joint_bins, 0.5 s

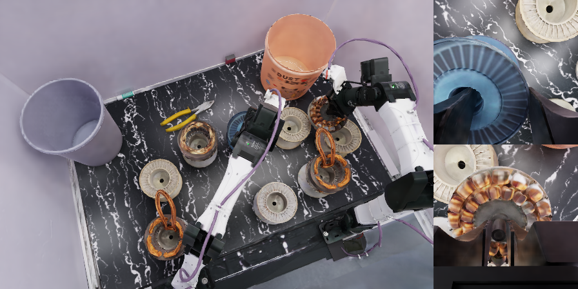R joints -15 98 91 -60 -26 -42, 377 -351 187, 46 32 -83, 55 -84 -2, 16. L joints -47 128 133 -58 -1 -3, 367 -88 204, 45 -45 -78, -70 -72 1, 59. Camera 122 145 1045, 29 -11 -95, -33 -94 0

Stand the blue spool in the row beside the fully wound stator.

128 128 128 128 128 128 0 135 152 130 139 137 138 54
